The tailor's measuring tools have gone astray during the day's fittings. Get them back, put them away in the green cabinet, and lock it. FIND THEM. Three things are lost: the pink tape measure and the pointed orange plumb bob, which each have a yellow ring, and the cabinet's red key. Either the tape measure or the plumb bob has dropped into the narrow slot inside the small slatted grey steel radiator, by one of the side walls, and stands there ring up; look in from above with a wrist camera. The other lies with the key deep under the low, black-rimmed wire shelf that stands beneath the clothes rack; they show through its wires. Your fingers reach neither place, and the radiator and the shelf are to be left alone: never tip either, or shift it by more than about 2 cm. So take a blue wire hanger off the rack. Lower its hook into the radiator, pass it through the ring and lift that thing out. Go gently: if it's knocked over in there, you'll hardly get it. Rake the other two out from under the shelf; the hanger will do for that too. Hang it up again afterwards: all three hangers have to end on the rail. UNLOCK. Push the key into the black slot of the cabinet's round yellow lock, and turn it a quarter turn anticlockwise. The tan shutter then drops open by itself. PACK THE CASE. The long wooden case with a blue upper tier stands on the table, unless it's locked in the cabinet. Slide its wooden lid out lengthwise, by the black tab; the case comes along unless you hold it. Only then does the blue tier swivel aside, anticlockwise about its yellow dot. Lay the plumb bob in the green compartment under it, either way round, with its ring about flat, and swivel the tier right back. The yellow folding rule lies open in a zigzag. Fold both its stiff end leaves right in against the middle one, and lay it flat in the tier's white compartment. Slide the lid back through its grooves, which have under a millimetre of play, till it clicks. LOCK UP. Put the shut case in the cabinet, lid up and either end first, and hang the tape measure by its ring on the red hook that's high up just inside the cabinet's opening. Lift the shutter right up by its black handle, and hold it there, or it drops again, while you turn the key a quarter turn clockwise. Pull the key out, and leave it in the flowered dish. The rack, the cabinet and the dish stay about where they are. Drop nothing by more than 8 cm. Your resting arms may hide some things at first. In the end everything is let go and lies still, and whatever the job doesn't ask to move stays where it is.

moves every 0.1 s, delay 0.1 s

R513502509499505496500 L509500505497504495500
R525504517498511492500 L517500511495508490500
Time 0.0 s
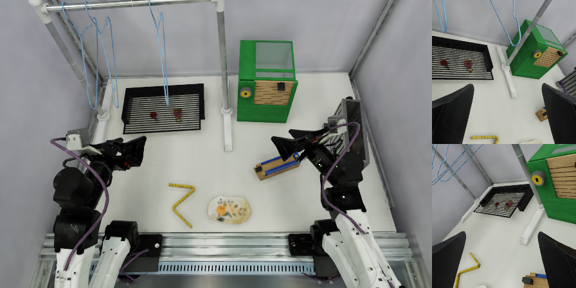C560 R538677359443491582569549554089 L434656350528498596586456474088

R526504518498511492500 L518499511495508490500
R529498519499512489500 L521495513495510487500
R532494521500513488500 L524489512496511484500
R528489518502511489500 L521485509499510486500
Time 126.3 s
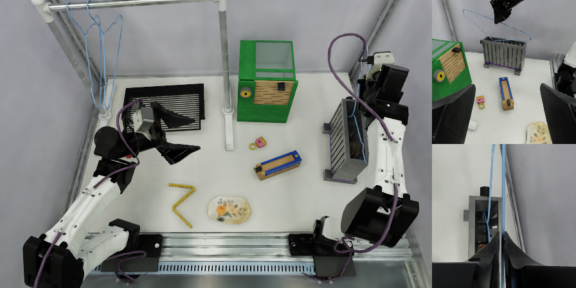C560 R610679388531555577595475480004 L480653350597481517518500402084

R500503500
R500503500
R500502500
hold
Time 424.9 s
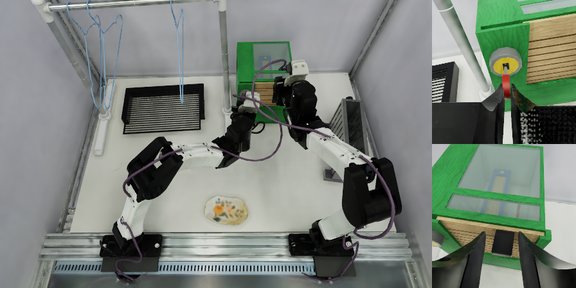C560 R546686414488516598599500512039 L516695406517502599598510483008

R500500500500500500510 L500500500500500500492
R500500500 L500500500500500500492
L501498504
L503499501
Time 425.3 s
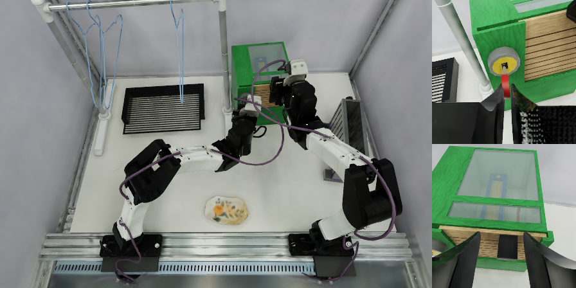C560 R544685414486515598599500514052 L517694402517504598598510482008

R502500501 L503499501
R502501501 L502499501
L503499501
L503499501
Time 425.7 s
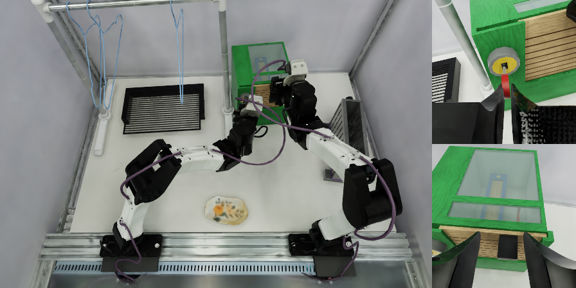C560 R544685414486515598599500514052 L517694402516504599598512484008

L502499501
L502499501
R502500501 L502499501
R502501501 L502499501
R502501501 L502499501
L502499501
R502500501 L502499501
L502499501
R502501501 L502499501
R502500501 L502499501
L502499501
R502501500 L502499501
R502501501 L502499501
L502499501
R502501501 L502499501
R502501501 L502499501
R502501500 L502499501
R502500501 L502499501
R502500501 L502499501
R502501501 L502499501
R502501501 L502499501
R502500501 L502499501
R502501501 L502499501
R503503500 L502499501
R504506499497501499500 L502499501
R505509498496502499500 L502499501
R507512497494502499500 L502499501
R506512497494502499500 L502499501
R507515496493502498500 L502499501
R507518495492502498500 L502499501
R507518495492502498500 L502499501
R507518495492502498500 L502499501
R507518495492502498500 L502499501
R507518495492502498494 L502499501
R506518495492502498494 L502499501
R505518495492502498460 L502499501
R502518494492501498460 L502499501
R501517495492501498464 L502499501
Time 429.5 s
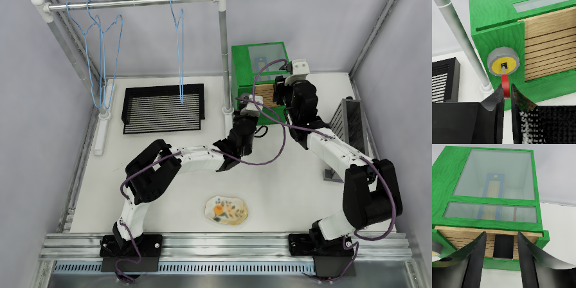C560 R546685414488515598599500512025 L517694402516504599598512483008

R500519496492500499488 L502499501
R500517497493500499500 L502499501
R500517497493500499500 L502499501
R500517497493500499500 L502499501
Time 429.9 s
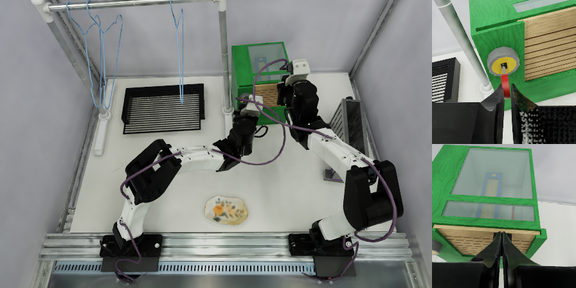C560 R546685413488516598599499512000 L517694402516504599598512483008

R500517497494500499500 L502499501
R500517497494500499500 L502499501
R500516497494500499500 L502499501
R500516498495500499500 L502499501
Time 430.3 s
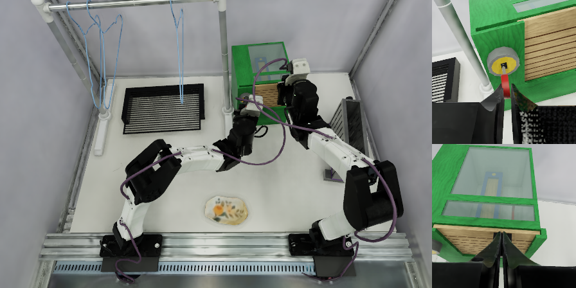C560 R546685413488516598599499512000 L517694402516504599598512483008

R500515498495500499500 L502499501
R500514498495500499500 L502499501
R500514498496500499500 L502499501
R500514498496500499500 L502499501
R500514498496500499500 L502499501
R500513498496500499500 L502499501
R500513498496500499500 L502499501
R500513498496500499500 L502499501
R500513498496500499500 L502499501
R500513498496500499500 L502499501
R500513498496500499500 L502499501
R500513498496500499514 L502499501
R500513498496500499514 L502499501
R500513498496500499513 L502499501
R503513499496501498500 L502499501
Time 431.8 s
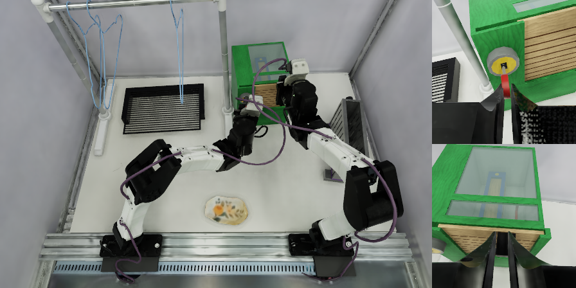C560 R545685413487517598599501513013 L517694402516504599598512483008

R503513499496501498500 L502499501
R503513499496501498500 L502499501
R503513499496501498500 L502499501
R504513499496501498515 L502499501
R504513499496501498515 L502499501
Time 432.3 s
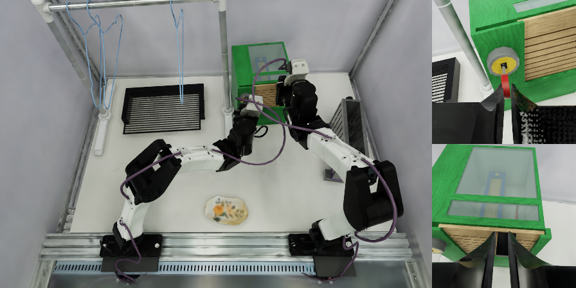C560 R545685413487517598599501513014 L517694402516504599598512483008

R504513499496501498511 L502499501
R507513500496502498500 L502499501
R507513500496502498500 L502499501
R507513500496502498500 L502499501
R507513500496502498515 L502499501
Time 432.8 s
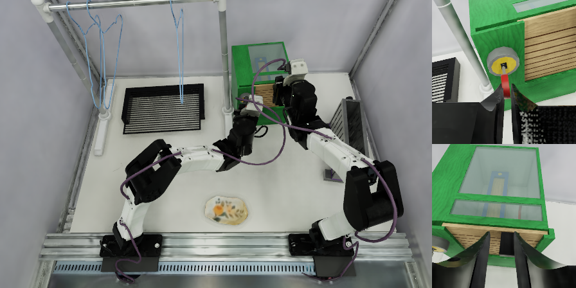C560 R544685412486517598599501514028 L517695402516504599598512483008

R507513500496502498515 L502499501
R508513500496503498511 L502499501
R508513500496503498500 L502499501
R508513500496503498500 L502499501
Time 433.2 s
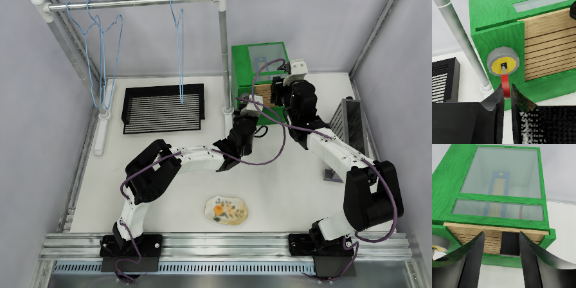C560 R543685412485517597599501515041 L517695402516504599598512483008

R508513500496503498500 L502499501
R508516500496503498500 L502499501
R508519499496503498500 L502499501
R508520499496503498500 L502499501
R508523498496503498500 L502499501
R508525498496503498500 L502499501
R508526498496503498500 L502499501
R508526498495503498500 L502499501
